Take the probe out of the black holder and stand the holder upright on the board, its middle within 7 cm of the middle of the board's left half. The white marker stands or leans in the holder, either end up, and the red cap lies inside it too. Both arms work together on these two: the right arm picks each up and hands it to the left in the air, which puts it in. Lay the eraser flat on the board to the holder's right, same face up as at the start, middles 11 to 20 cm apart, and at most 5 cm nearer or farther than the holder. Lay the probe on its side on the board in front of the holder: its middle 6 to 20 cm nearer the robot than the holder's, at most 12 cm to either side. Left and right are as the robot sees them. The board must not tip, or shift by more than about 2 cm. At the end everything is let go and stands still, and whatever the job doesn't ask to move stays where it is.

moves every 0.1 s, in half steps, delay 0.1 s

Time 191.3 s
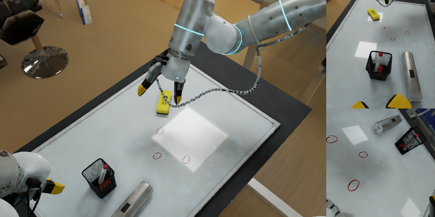C553 R493719423469582452409459490134e629608441 L429694332532585542579501438024e484645210

R505540564533526463500e390420453
R509540561533526465500e392436449
R510540555532526469500e396452448
R509538547531524475500e402466451
R510536539527520480500e415480456
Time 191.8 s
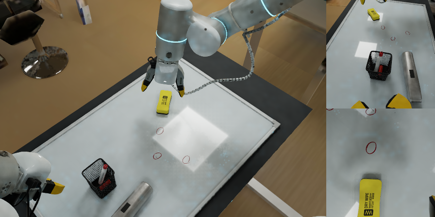C553 R498730442492599488401493512134e603589429 L429694332532585542579501438024e484645210

R508532531520516483500e430490464
R505524523514512488500e448496473
R502514516509506495500e469500484
R497506505e487500494
hold
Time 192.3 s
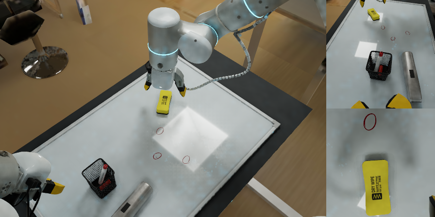C553 R501735447500600499402500521134e591586422 L429694332532585542579501438024e484645210

hold
hold
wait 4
R500508500500498500460
R498516500500496500460
R500526500500494498460
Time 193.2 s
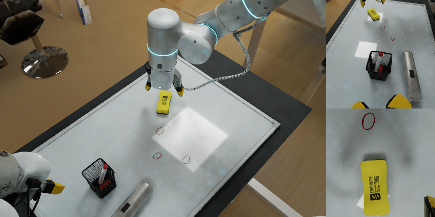C553 R500736447500600500402500520111e590587422 L429694332532585542579501438024e484645210

R502528500500494498478e507530523
R502530500500496500491e510532525
R500528502
R505530503
R504530499
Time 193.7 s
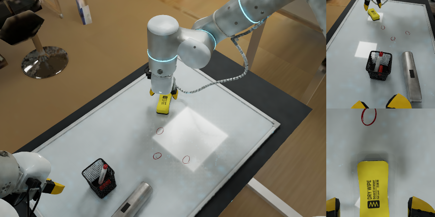C553 R499742447500600500401500517080e590593425 L429694332532585542579501438024e484645210

R504520499
R502518500
R500518502e499516508
R502516500e503514510
R504512501
